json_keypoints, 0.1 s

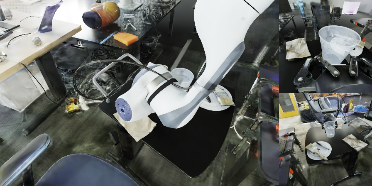R 503 39 71, -24 -88 -40, -96 27 0, 77. Camera 406 595 566, 33 -65 -69, -90 -44 -2
{"arm": {"points": [532.0, 144.9, 119.4, 549.3, 26.2, 71.2, 456.2, 51.9, 71.2]}}

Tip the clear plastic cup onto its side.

{"arm": {"points": [529.6, 143.7, 130.7, 527.8, 29.8, 83.5, 473.0, 44.7, 83.9]}}
